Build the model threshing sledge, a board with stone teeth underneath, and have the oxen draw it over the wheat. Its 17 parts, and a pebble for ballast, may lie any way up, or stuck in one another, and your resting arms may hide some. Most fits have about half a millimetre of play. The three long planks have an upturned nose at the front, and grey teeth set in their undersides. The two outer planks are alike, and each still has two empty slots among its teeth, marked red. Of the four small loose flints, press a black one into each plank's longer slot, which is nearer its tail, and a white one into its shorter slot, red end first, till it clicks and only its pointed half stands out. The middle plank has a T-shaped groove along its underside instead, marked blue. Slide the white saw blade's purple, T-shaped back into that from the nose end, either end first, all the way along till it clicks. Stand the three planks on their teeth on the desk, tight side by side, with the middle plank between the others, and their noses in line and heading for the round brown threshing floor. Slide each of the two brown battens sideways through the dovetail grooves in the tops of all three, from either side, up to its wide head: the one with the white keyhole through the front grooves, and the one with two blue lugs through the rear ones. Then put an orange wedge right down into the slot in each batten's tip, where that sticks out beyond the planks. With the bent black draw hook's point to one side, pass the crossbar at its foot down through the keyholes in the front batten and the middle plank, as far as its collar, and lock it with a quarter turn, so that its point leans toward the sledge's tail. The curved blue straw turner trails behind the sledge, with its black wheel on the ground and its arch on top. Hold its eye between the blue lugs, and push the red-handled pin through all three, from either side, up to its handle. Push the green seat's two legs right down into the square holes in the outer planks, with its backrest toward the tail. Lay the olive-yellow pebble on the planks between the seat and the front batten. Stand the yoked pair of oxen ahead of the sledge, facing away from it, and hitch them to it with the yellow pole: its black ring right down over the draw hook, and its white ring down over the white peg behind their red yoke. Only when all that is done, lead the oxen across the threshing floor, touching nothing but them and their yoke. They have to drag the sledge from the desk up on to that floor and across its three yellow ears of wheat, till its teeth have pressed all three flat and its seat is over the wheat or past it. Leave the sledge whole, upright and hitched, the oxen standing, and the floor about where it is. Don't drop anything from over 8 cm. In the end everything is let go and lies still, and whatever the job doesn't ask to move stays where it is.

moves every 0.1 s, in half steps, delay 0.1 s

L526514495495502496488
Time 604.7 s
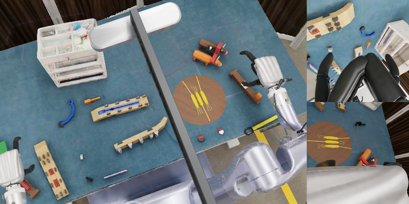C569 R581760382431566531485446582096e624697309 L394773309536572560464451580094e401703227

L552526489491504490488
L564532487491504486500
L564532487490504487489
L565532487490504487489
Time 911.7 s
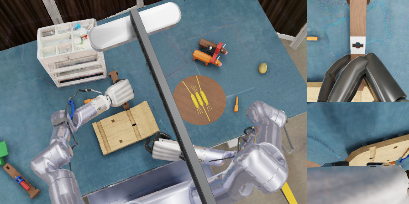C569 R500796327468579552406482470035e587731328 L470803376495598517592498538023e437717296

R467524497505490483500
R460528497508488480500
R458524496506490481500
R475528497503494488500
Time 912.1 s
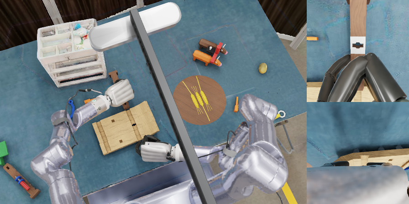C569 R493801327475581554407496463035e581730332 L470803376495598517592498538023e437717296

R489530500500496494500
R496528500
R496522499
R498518499501498496500
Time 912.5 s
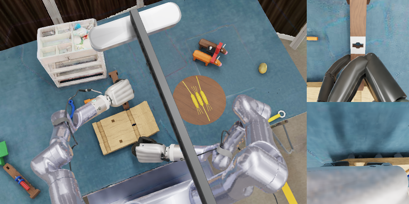C569 R490805327476581553408498462035e577731332 L470803376495598517592498538023e437717296

R498514499
R499512504
R497514507
R496512509
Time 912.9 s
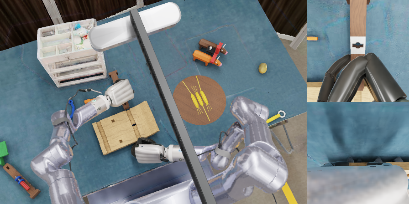C569 R490808328477581554408499461035e576732331 L470803376495598517592498538023e437717296

R498506506
R499504502
hold
hold
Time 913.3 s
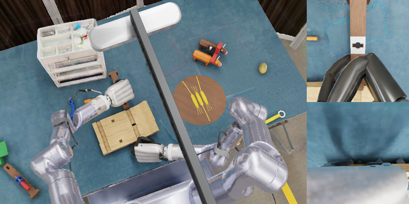C569 R490808328477581554408499461035e575732331 L470803376495598517592498538023e436717296

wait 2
L498500499501496498490
L496498499
L496498500
L496496505
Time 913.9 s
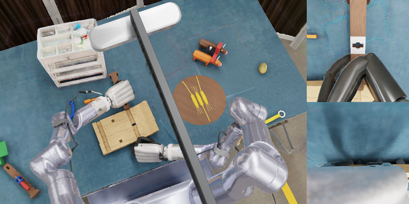C569 R490809328477581554408500461035e575732331 L470803375495598517592498539023e436717296

L498498499
L502498494
L503498493
L500498494
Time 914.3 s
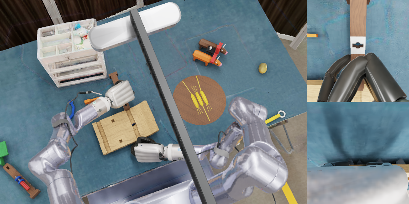C569 R490809328477581554408500461035e575732331 L470803374495598517592498539023e435716296

L500498494
L501498492
L502498490
L504500489
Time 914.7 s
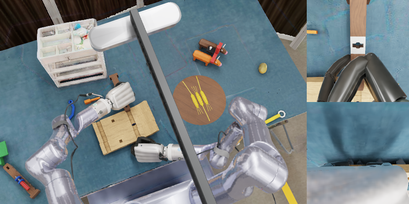C569 R490809328477581554408500461035e575732331 L471803372495598518592498539023e433714296

L502500494
hold
hold
hold
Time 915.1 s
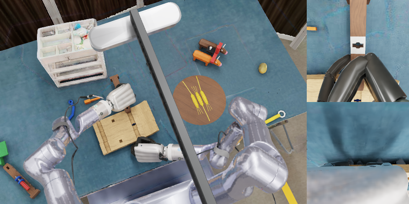C569 R490809328477581554408500461034e575732331 L471803371495598518592498540023e432713295

L500498494500498500490
L503498488
L503500486
L503500488
L503500486
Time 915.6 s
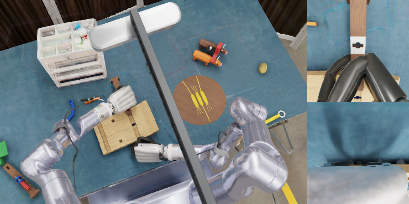C569 R490809328477581554408500461034e575732331 L472803369495598518592497540023e430712295

L505500487498498499490
L505500487
L506498485
L506498485
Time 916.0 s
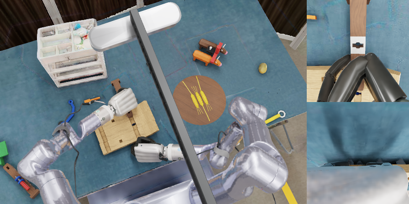C569 R490809328477581554408500461034e575732331 L473803366495598517591498541023e429711294

L505500487
L503498493
L503498493
L504498489
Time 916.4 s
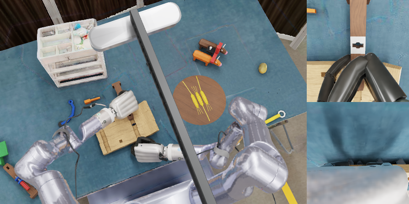C569 R490809328477581554408500461034e575732331 L474803364495598517591498541023e427710294

L503498493
hold
hold
hold
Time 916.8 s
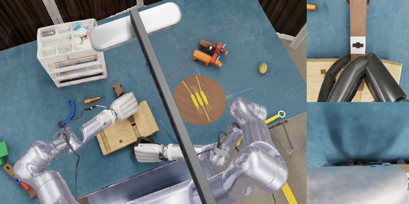C569 R490809328477581554408500461034e575732331 L474803363495598517591498541023e426710293

hold
L504500495
L504500489
L507500483
L507500483
L509500482
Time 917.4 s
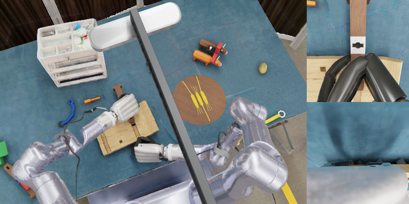C569 R490809328477581554408500461034e575732331 L475803360495598517591498541023e425710292

L509500482
L509502482
L507500483
L509500484
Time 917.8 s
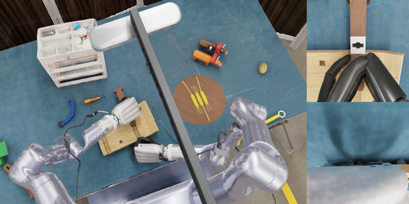C569 R490809328477581554408500461034e575732331 L476803357495598517591498541023e424710291

L509500482
L506500490
L506500490
L507500488
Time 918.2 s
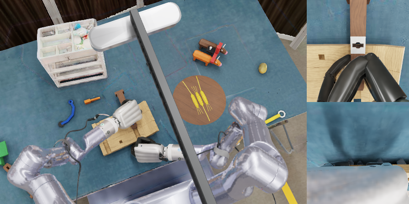C569 R490809328477581554408500461034e575732331 L477803355495598517591498541023e423710290

L506502490
L506500491
L507500488
L506500490
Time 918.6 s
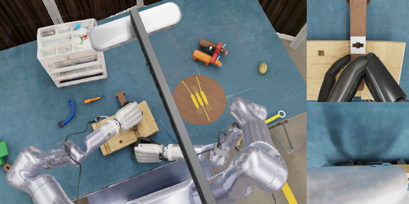C569 R490809328477581554408500461034e575732331 L478803353495598517591498541023e422710290

L504500495
hold
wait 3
R501498498 L505500493
R501496498 L506500485
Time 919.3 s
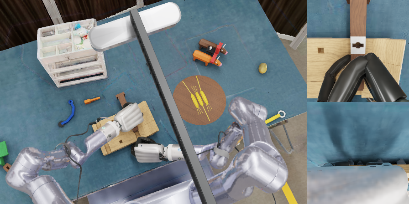C569 R490809328477581554408500461034e575732331 L479803352495598517591498541023e421710289

R501492498 L507500481
R502488501 L507500483
R501490503 L507500481
R499496504 L507500477
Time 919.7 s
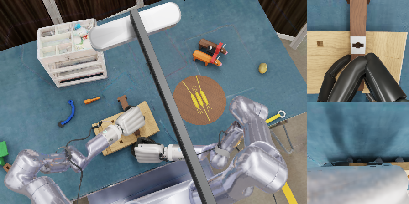C569 R490807327477581554408500461034e576731332 L481803348495598517591498541023e420711287

L510502476
L510502476
L509502478
L506502485
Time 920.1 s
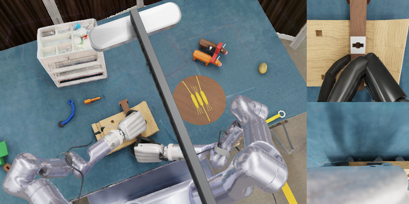C569 R489807328477581554408499461034e576731332 L482803343495598517591498541023e419712286

L504500495
hold
hold
hold
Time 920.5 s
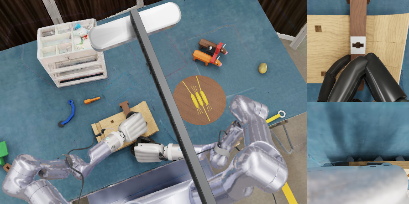C569 R490807328477581554408500461034e576731332 L482803343495598517591498541023e419711286

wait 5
L500500500496500499506
L500500500491500496500
L501500498481502493500
L500502496476502490500
L500502494475504492500
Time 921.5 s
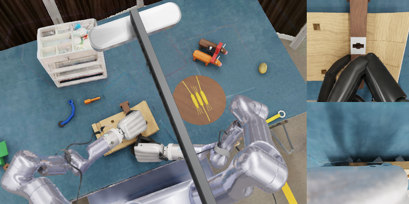C569 R490807328477581554408500461034e576731332 L483802343502600504590497542024e420708288

L501502492475504492500
L502500490481504494500
L503502488488504497500
L503502488494502498490
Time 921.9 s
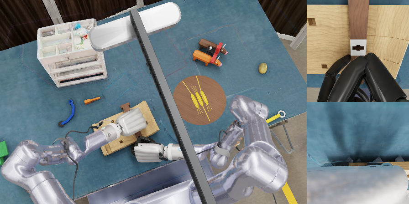C569 R490807328477581554408500461034e576731332 L484802341508599489591497542024e422703292

L500502489
L501502487
L503500488
L500500494
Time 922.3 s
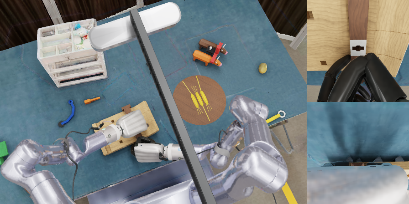C569 R489807328477581554408500461034e576731332 L484803339508599489591497541024e422703292

L500500496
hold
hold
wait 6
R504492495 L501502498500500500515
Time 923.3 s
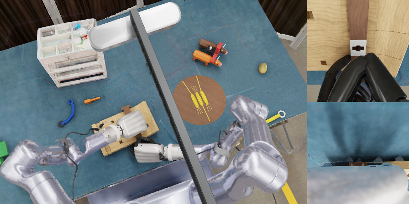C569 R489807327477581554408499461034e576731332 L484803339508599489591498541024e422703292

R510484487 L500502500500500500515
R509464484 L500500500499500502515
R506452479 L494500504501500503512
R506446479 L491500505501498503507
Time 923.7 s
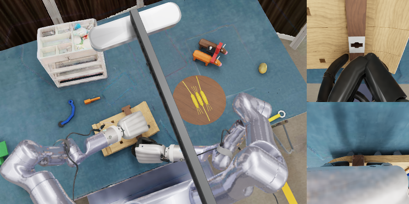C569 R491800326477580555408500461034e578728334 L486802338509599488591497541036e422703292

R507452481 L491502507
R506470485 L491502505
R502490490 L491490507
R499498491 L488478508
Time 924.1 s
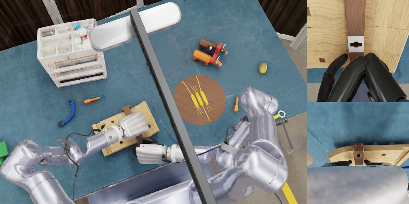C569 R492793324477581554408500462034e581724335 L486801338509599488591497541036e421702292

R499500493 L487476512
R500500494 L487486510
R500500494 L490490509
R499500491 L491490507
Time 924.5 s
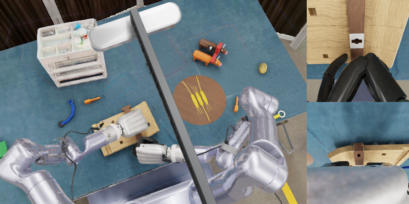C569 R492793324477581555408500462034e581724336 L485798338508599488591497541036e420698292

R499500491 L490486509
R499500491 L490486509
R499502491 L490486509
R499502491 L491490507
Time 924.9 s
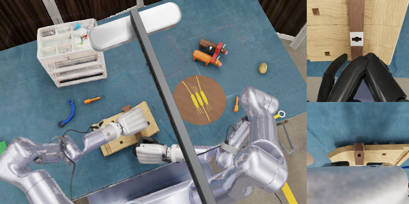C569 R492793324477581555408500462034e581724336 L485794339509599488591497541036e420696292

R499500491 L491496507
R499500491 L491500507
R499500491 L491502507
R499500491 L491502505
R499500491 L491502505
R499500491 L491502507
R499500491 L491502507
R499500493 L491502505
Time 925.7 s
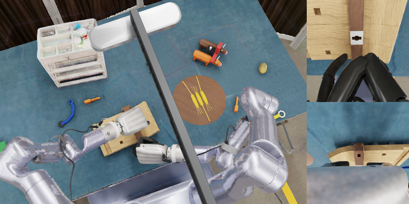C569 R492793324477581554408500461034e581724336 L485794339509599488591497541036e420695292

R500500496 L491502505
L491502507
L491502507
L491502505
L491502505
L462498509499484497505
L433492512496468494505
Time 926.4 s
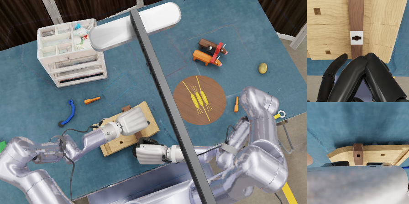C569 R492793323477581554408500461034e581724336 L484793339510599488590496544037e418695290

L416490511492462493505
L416488510493462491505
L416488511494462493505
L416488511494460493505
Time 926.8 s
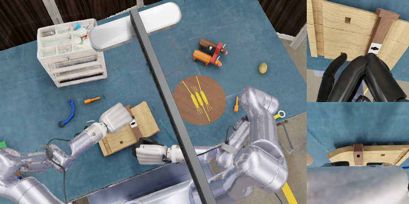C569 R492793323477581554408500461034e581724336 L467790341522597487572493569040e411693282

L418486510494460493506
L417488508492462493505
L446494506495478496500
L452494507499480497505
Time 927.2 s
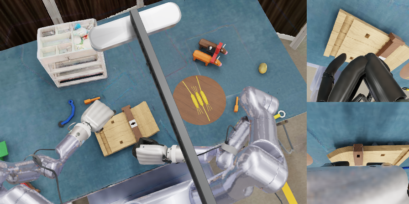C569 R492793323477581554408500461034e581724336 L456788341529595488557493582042e407691277

L450494506497476497505
L444494506495476496500
L464496505498486499500
L468498504497488501500
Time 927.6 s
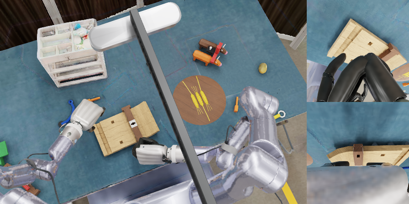C569 R492793323477581554408500461034e581724336 L448787342533594491546493589043e405689275

L471498503496486499500
L468498504498488499500
L473498502498490499500
L475498503498490499500
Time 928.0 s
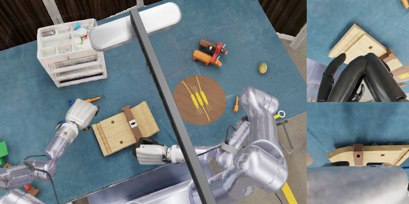C569 R492793323477581554408500461034e581724336 L445786343536593491539493592043e405688273

L475498503498490499500
L475498503498492499500
L475498503500492500500
L480500503499494502500
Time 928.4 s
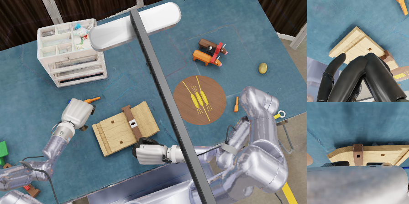C569 R492793323477581554408500461034e581724336 L442785343538592493534493594043e404688273

L487502501
L491502501
L493502501
L493502501
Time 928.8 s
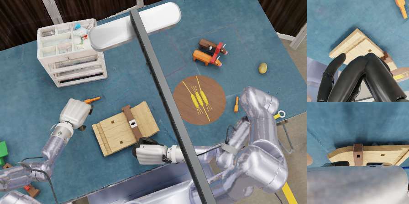C569 R492793323477581554408500461034e581724336 L441785343538592493533494594043e404687272

L491502501
L491500501
L493502501
L493502501
L493502501
L493502501
L493502501
L493502501
L493500501
L496500500
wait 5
L471496501497484497500
L444490501496470494500
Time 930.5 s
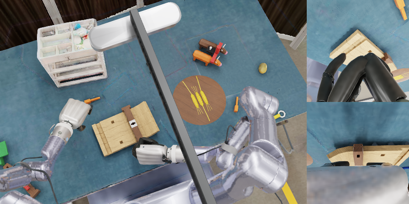C569 R492793323477581554408500461034e581724336 L437785343539592494526495597043e404686271

L437486496497464492500
L443486492497462492500
L449488486494462493500
L452488485496462494500
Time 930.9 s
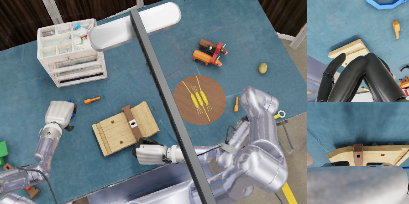C569 R492793323477581554408500461034e581724336 L425782341544590503498498600044e403683270

L458488481495462496500
L460488477495462496500
L464488477497462497500
L465490475497462497500
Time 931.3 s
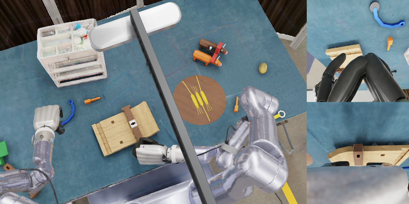C569 R492793323477581554408500461034e581724336 L418780337544589511474501597044e404680271

L470490473497462497500
L471488471498462499500
L473488470498462499500
L476492469496462499500
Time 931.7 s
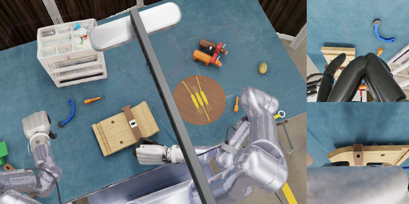C569 R492793323477581554408500461034e581724336 L411778331541589522448503586044e405680273

L478492470497462497500
L478492470499464497500
L478492470496464499500
L478492468496462499500
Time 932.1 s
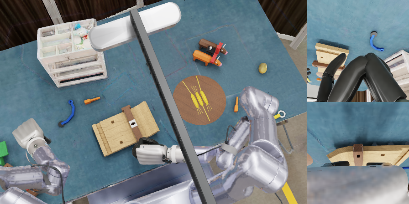C569 R492793323477581554408500461034e581724336 L405777324535589530427506568044e406680275

L478490470498462499500
L477492467496464499500
L476492469496464499500
L475490471498462499500
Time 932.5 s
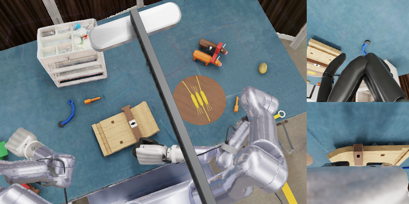C569 R492793323477581554408500461034e581724336 L400775317527589536411508546044e408679277

L473490470498462499500
L476492469496462499500
L476492469498462499500
L475492471498462499500
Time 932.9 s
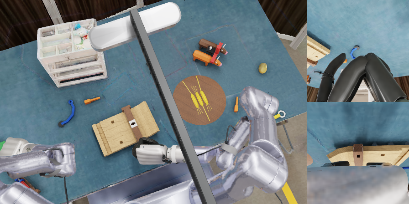C569 R492793323477581554408500461034e581724336 L395773311516590541402509519044e408679278

L474498468498462499500
L476500469498462499500
L480506468498462499500
L483510467497462501500
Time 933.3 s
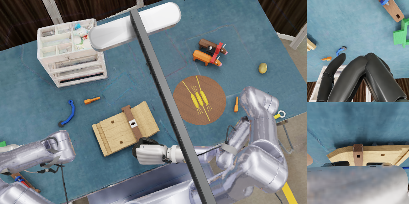C569 R492793323477581554408500461034e581724336 L389773303503591542401509488044e409681279

L486518464499462502500
L488524465499462502500
L493534463499462502500
L495540464500462504500
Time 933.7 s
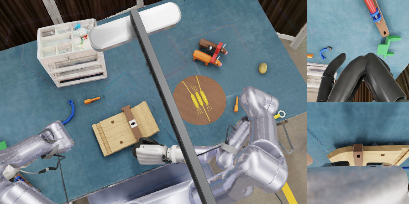C569 R492793323477581554408500461034e581724336 L386777297491590542407507464044e409686281

L504554463500462504500
L509564462500464506500
L509544473497480501500
L509542478499482502500
